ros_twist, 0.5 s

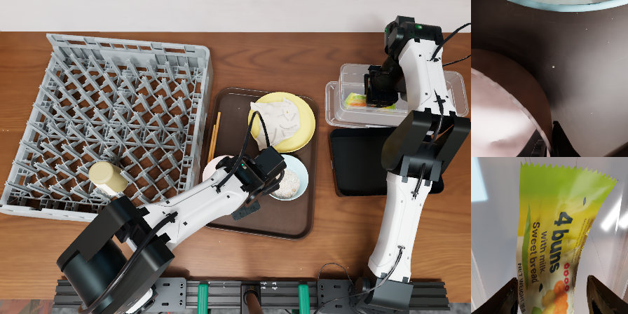R 498 -332 39, -2 0 -100, -100 9 2, 45. L 221 37 41, 13 6 -99, -89 -44 -14, 4. Camera 60 35 792, 34 1 -94, 1 -100 0

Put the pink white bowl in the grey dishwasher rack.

right_twist: {linear: {x: 0.001, y: 0.005, z: 0.193}, angular: {x: -0.07, y: -0.37, z: 0.04}}
right_gripper: {position: 0.045}
left_twist: {linear: {x: 0.001, y: -0.009, z: 0.133}, angular: {x: 0.01, y: 0.00, z: 0.00}}
left_gripper: {position: 0.000}
